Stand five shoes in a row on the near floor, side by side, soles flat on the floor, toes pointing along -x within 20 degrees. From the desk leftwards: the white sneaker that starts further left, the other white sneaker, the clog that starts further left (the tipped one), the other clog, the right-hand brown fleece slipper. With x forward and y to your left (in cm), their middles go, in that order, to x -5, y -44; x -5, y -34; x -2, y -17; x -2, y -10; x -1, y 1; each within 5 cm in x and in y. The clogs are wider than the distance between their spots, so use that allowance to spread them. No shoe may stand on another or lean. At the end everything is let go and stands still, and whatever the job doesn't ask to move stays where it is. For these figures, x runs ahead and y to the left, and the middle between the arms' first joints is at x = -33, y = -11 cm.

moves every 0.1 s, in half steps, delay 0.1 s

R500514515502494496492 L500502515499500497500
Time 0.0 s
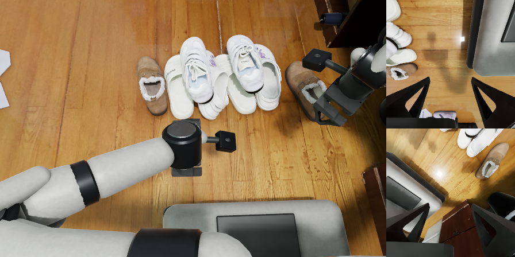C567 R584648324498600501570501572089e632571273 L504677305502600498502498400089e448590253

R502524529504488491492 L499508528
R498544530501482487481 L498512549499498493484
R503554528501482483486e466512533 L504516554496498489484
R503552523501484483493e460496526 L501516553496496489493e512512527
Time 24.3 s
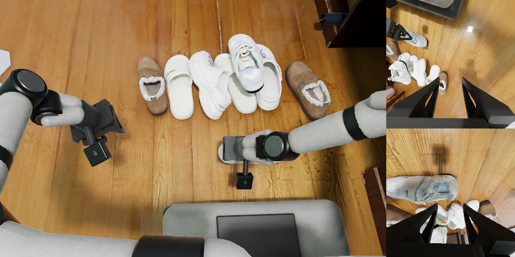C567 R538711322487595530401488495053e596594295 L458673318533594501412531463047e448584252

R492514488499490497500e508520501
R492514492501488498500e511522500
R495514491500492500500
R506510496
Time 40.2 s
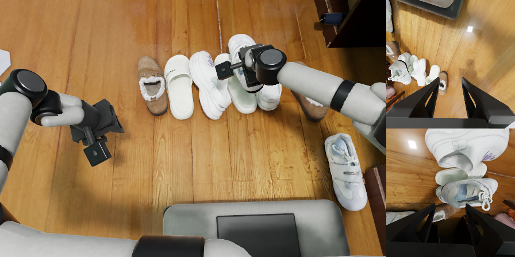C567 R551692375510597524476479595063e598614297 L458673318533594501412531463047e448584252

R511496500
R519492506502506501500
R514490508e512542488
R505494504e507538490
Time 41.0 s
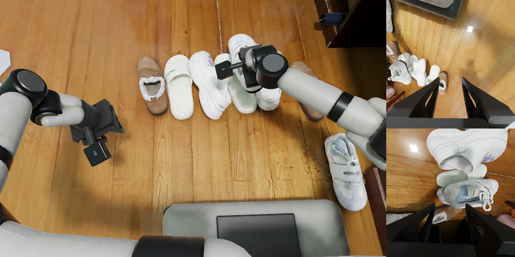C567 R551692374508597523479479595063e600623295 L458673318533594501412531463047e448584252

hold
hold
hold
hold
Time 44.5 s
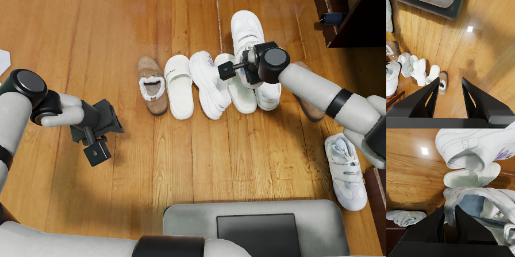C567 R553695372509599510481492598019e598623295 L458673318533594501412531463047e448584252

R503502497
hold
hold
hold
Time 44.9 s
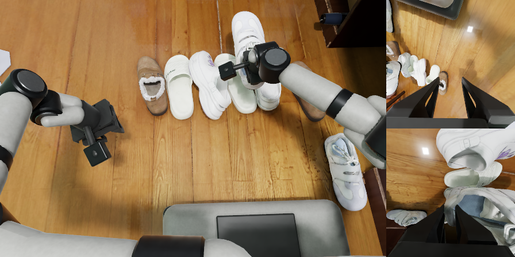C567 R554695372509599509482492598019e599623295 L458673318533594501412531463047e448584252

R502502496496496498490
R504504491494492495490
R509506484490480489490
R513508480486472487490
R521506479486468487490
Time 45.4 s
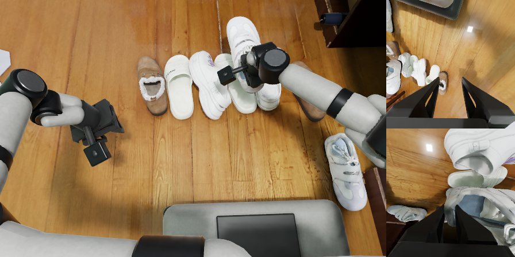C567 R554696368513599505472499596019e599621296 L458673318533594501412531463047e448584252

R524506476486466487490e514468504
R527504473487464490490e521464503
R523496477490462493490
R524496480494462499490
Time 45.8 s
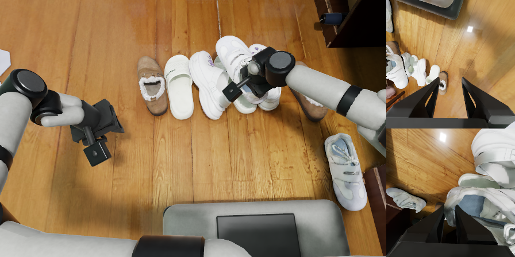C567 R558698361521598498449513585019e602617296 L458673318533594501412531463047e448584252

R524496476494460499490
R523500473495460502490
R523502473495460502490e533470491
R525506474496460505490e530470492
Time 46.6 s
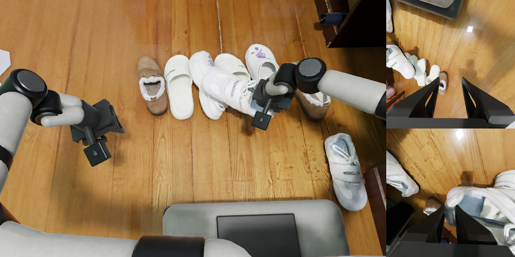C567 R567700349520598502411517542019e615609292 L458673318533594501412531463047e448584252

R523528473496460500490
R520536474494462499490
R523542473492462499490
R520550470488462497490
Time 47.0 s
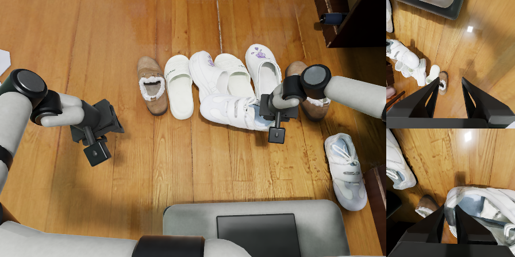C567 R572706344520598504403519514019e617609291 L458673318533594501412531463047e448584252

R514556464485462495490
R505560465480464496490
R497560463479464497490
R493540473485478500490
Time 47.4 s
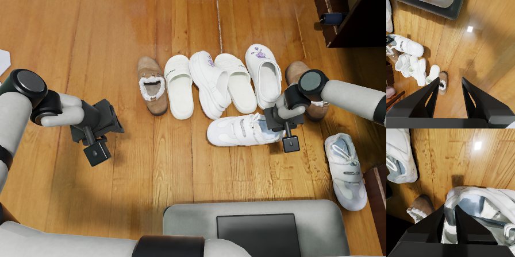C567 R578715339525597501404525487019e614613292 L458673318533594501412531463047e448584252

R491532476486482502490
R492530479484478502490
R495530478484480502490
R490530478486486502490
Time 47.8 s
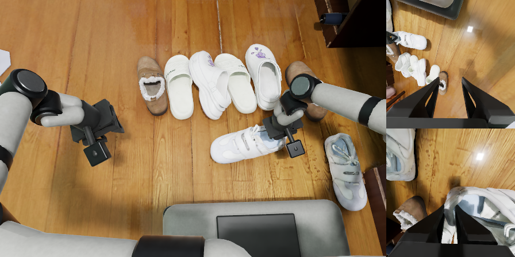C567 R579721336527596497408525470019e608617293 L458673318533594501412531463047e448584252

R489528480488490503490
R489522484489494504490
R490520483491494505490
R491518485492494503490
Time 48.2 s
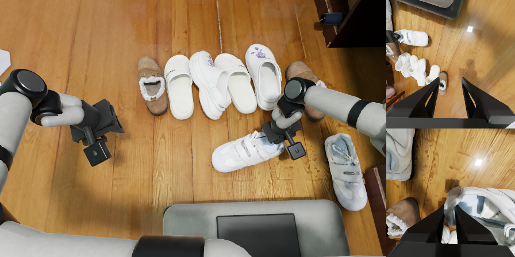C567 R579725334527596493410523462019e604620294 L458673318533594501412531463047e448584252

R491518485493496501490
R490518487495498502490
R489518486494500504490
R490512487494500504490
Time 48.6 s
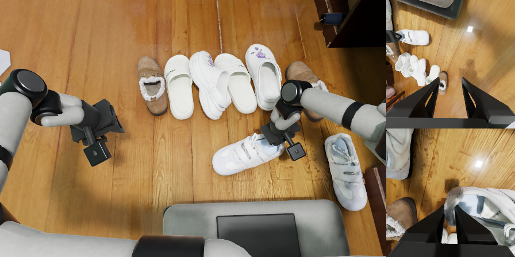C567 R579728334528596493411522460019e602622294 L458673318533594501412531463047e448584252

R492506488
R490504489
R491504490
R490504489
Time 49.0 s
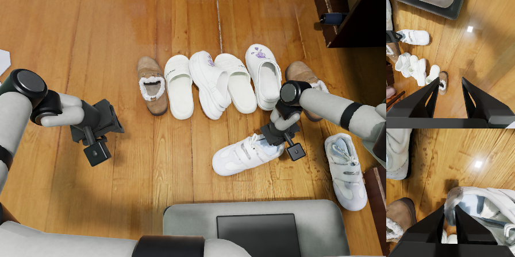C567 R579728334527596492411522459019e601623294 L458673318533594501412531463047e448584252

R492506488
R495504491
R496502494
hold
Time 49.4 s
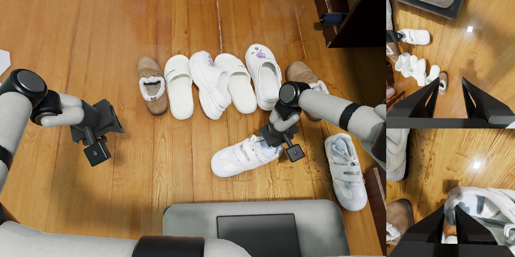C567 R578729333526596491411520459019e601623294 L458673318533594501412531463047e448584252

hold
hold
R500500500500500500529
R500500500500502500529
R500500500500500500525
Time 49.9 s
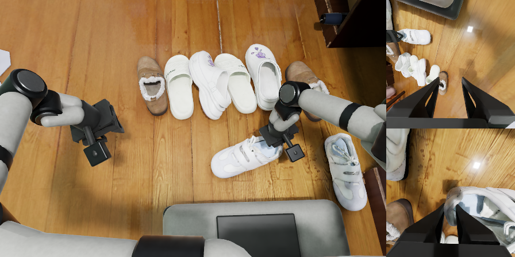C567 R578729333526596491411520459032e601623294 L458673318533594501412531463047e448584252

R504502500501500498507
R504502500
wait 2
R499490502
R497480503
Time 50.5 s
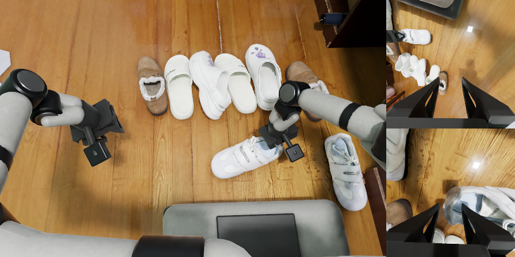C567 R577729332525596490411519460047e601623294 L458673318533594501412531463047e448584252

R494464504503502499500
R491446511504504500500
R500450515507516499500
R502462514509524500500
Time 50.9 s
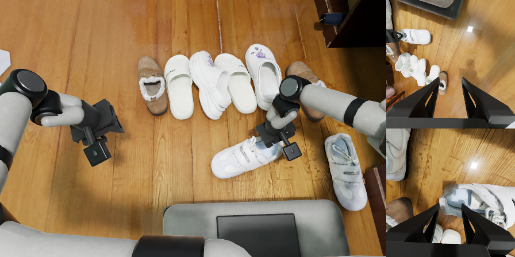C567 R573722332524597489409518462047e603619294 L458673318533594501412531463047e448584252

R503478508509530500500
R504488506511534500500
R504492506511538500500
R505492504508538501500
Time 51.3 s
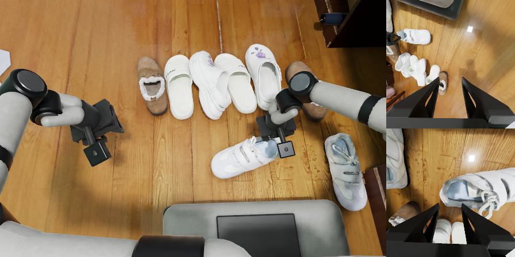C567 R571718333519598490403518485047e609616293 L458673318533594501412531463047e448584252

R504494506505536502500
R503496503505536502500
R502498501505538502496
R501498498505538502500
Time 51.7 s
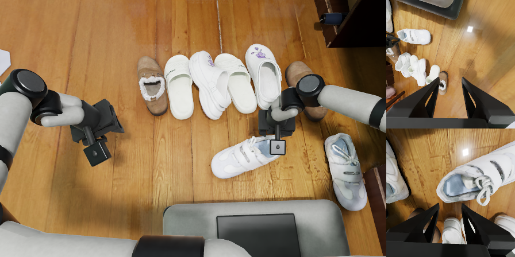C567 R570716335514599491402515512046e614615291 L458673318533594501412531463047e448584252

R502502496505538502500
R501504494505538502500
R500504491504536502500
R499502493503536503500
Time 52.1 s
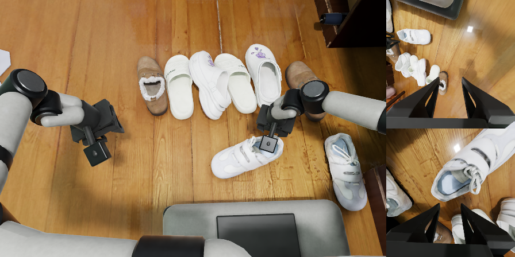C567 R568715337508599493408510539044e619614289 L458673318533594501412531463047e448584252

R499502493505538504500
R498502495505538504500
R498504495505536504500
R495502498506536505500
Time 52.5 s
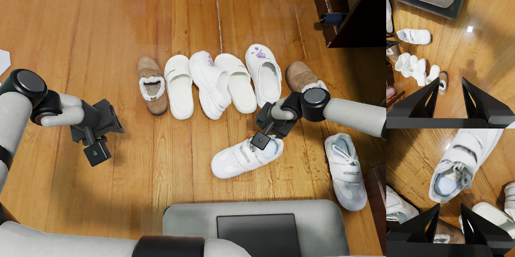C567 R567715337504600495422506562044e622615287 L458673318533594501412531463047e448584252

R493502497506538505500
R494502495506538505500
R493502497506538505500
R493502497506538505500
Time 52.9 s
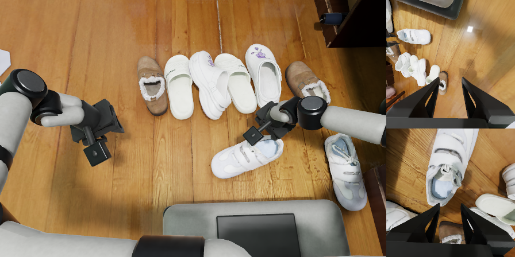C567 R566715337501600500441500581044e623617286 L458673318533594501412531463047e448584252

R495504498505538504500
R494504499506538507500
R493506501506536507500
R491508496503532508500
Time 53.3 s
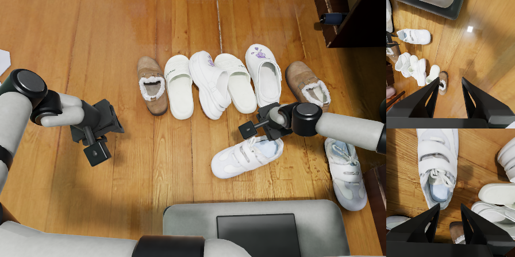C567 R565716338498600505465495594044e624621284 L458673318533594501412531463047e448584252

R495508496502524505500
R495506496500516504500
R496504498501508503500
R496500500
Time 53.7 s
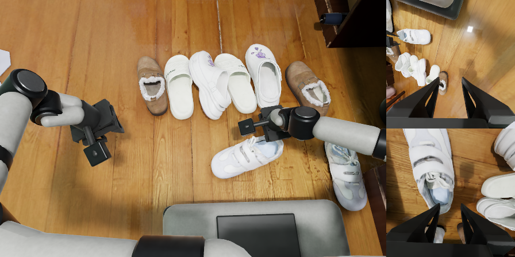C567 R565717337496600506480494598044e624624283 L458673318533594501412531463047e448584252

R496498500
R495498498
R496498500
hold
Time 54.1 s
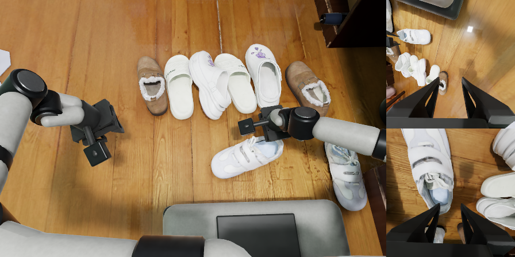C567 R565717337496600506481493598044e624625283 L458673318533594501412531463047e448584252

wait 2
R497514501
R497528503
R494548499
R495558502
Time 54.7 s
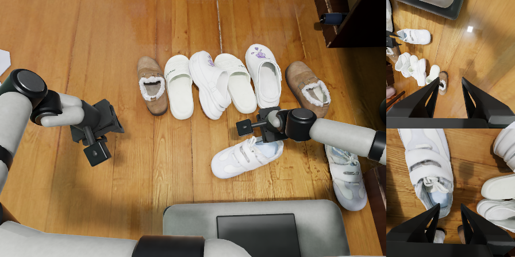C567 R564720337495600507482493598044e622627283 L458673318533594501412531463047e448584252

R493558501
R491550500
R495536502
R495528502
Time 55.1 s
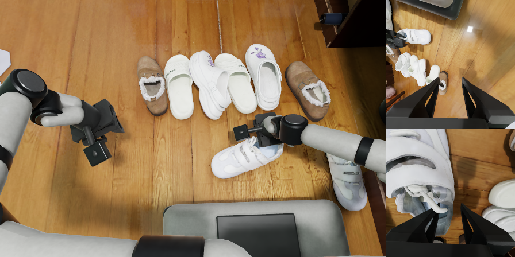C567 R564730338496600506482493598044e618633282 L458673318533594501412531463047e448584252

R497514501499496502460
R497506501499496502460
R501500503500498500471
R504502500501500498486
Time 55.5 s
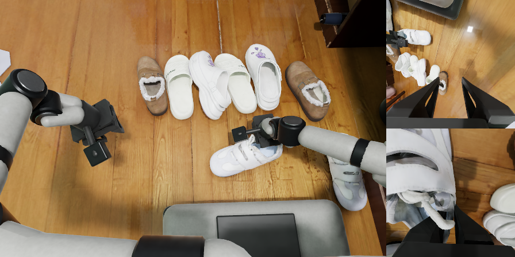C567 R562733338494600506480493598015e616635282 L458673318533594501412531463047e448584252

R504502500500500500486
R502502501500500500486
R502484501
R504466500
R500454500
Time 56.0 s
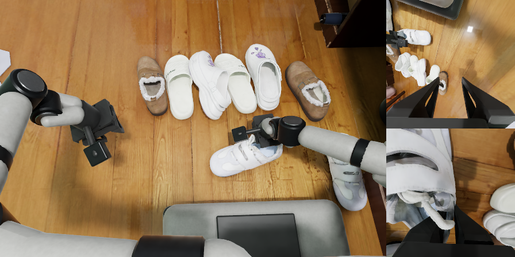C567 R562732338494600507481492598015e617634282 L458673318533594501412531463047e448584252

R506448507
R506466505
R505482504
R504494500
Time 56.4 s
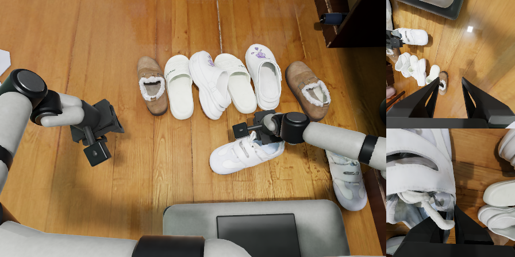C567 R562726338494600507480492598015e619631283 L458673318533594501412531463047e448584252

R503494499
R502494501
R501494503
R501496503
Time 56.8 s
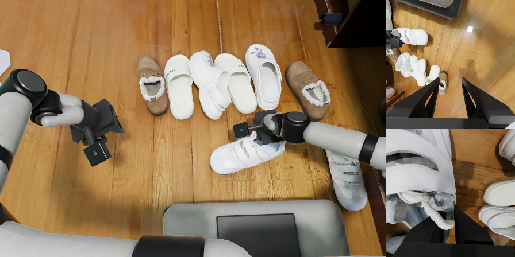C567 R562725338494600507481492598015e620631283 L458673318533594501412531463047e448584252

hold
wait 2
R503500497500494500490
R507500494500488500490
R517498490498474499490
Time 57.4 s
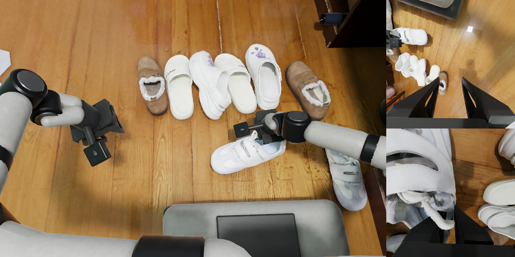C567 R563725338494600506479493597015e620630283 L458673318533594501412531463047e448584252

R524496486498464499490
R531492494500460500490
R534492498502460501490
R535492500503460499490
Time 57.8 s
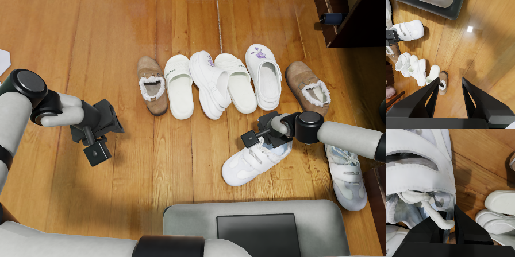C567 R566724335492600503455493589015e625625282 L458673318533594501412531463047e448584252

R539492502503460499490
R539494506502460501490
R543496511503460499490
R545502511504460500490
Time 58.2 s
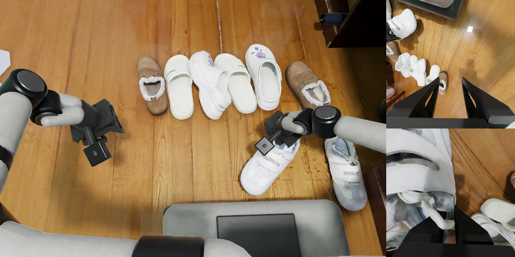C567 R572723334491600501431493572015e628620281 L458673318533594501412531463047e448584252

R538502513504460502490
R540506509503460503490
R540506513503460503490
R536510512503460503490
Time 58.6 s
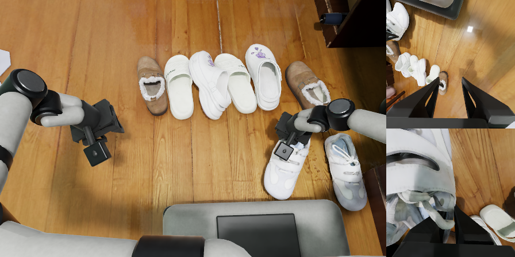C567 R581724334490600499413492548015e629617282 L458673318533594501412531463047e448584252

R537514506503462503490
R524516495501460507490
R523518488499458506490
R522520475498462505490
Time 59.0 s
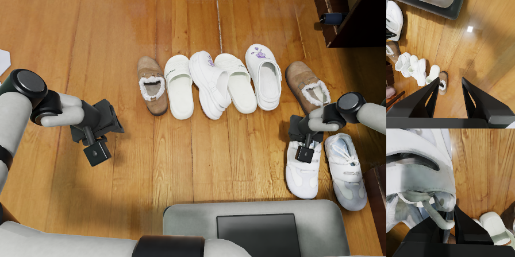C567 R590727335489599498403490521015e627618283 L458673318533594501412531463047e448584252

R515520465498468505490
R507518466496478505490
R506520468494486504490
R503520469496490505490
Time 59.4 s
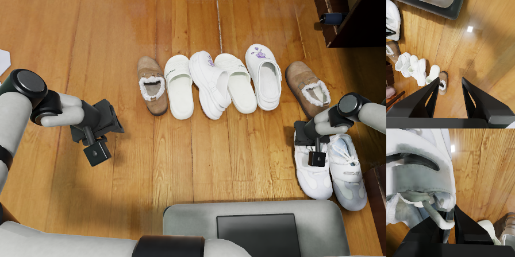C567 R593728332488599497401488502015e626618284 L458673318533594501412531463047e448584252

R507520470497492503490
R503518473495494502490
R503514477497494501490
R502512481
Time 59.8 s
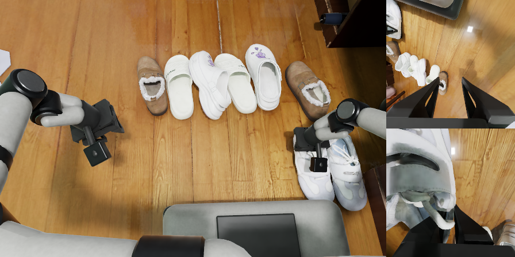C567 R594731328487599495401487497015e627619283 L458673318533594501412531463047e448584252

R503514484
R502516486
R502516486
R501514487
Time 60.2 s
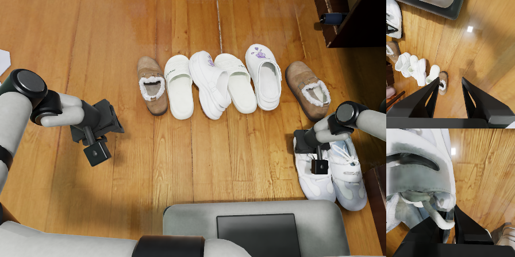C567 R594732327487599495401487495015e627620283 L458673318533594501412531463047e448584252

R502510490
R501506492
R499506493
R499506493
R499506493
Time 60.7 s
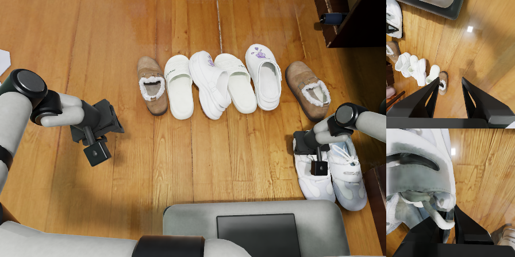C567 R594733326487599495401487495015e627620282 L458673318533594501412531463047e448584252

R501506494
R501504494
R501504494
R501504494
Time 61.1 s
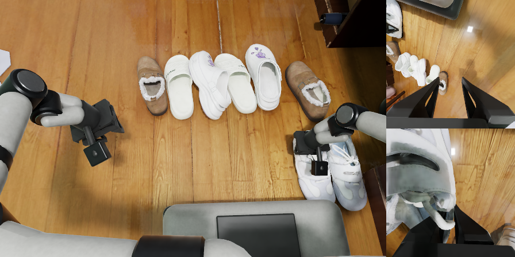C567 R594733326486599495401486495015e627620282 L458673318533594501412531463047e448584252

R501504494
R501504494
R500504496
R500504496
R502504496
R502504496
R502502496
R502502496
R502502496
R500502496
R500502496
R500502496
R500502496
R500502496497498501518
R500502496497498501518
R503502497498498499515
R497490512
R497488516
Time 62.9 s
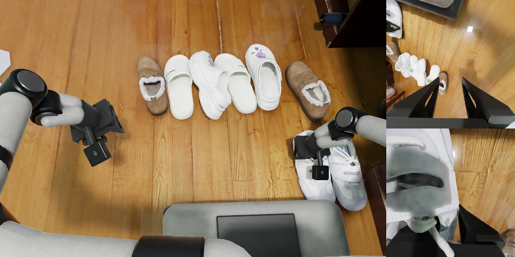C567 R595736323487599492401486495030e627622282 L458673318533594501412531463047e448584252

R500490515
R499492513
R498484505
R498476505
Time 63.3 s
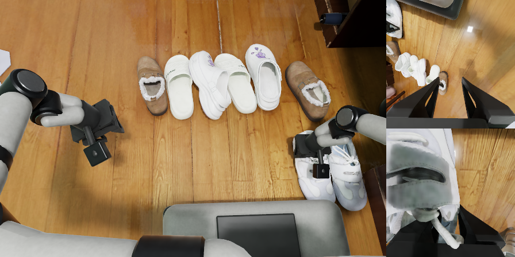C567 R595735324487599492401487495030e627621282 L458673318533594501412531463047e448584252

R501456507502504501500
R514448504501508498500
R514456508503518497500
R501466513505528498500
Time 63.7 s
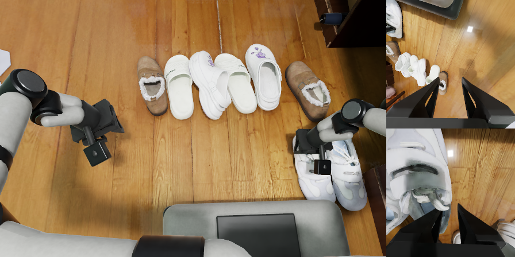C567 R593726326484599494401484498030e630616281 L458673318533594501412531463047e448584252

R481482513508534497505
R474492515507538494505
R467496516507540494505
R462498516505540494500
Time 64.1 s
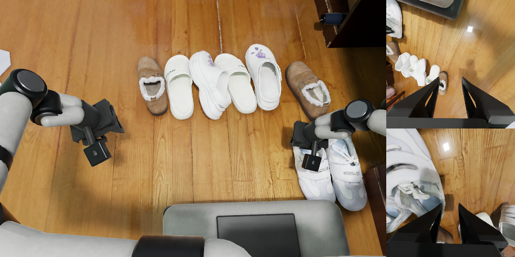C567 R589722329485599501403485518034e633612279 L458673318533594501412531463047e448584252

R459500513502540495500
R455504508502540496500
R452506505501540498505
R443504505498538499505
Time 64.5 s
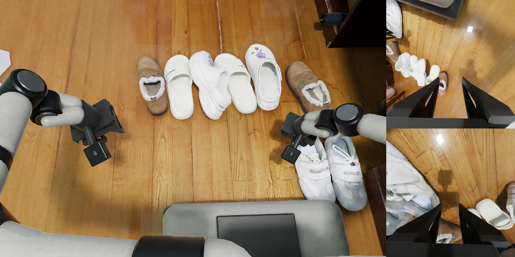C567 R581720335491599511413486548036e633614279 L458673318533594501412531463047e448584252

R445504506498538499505
R446502509497540501500
R445498510497540503500
R447498511496540505500
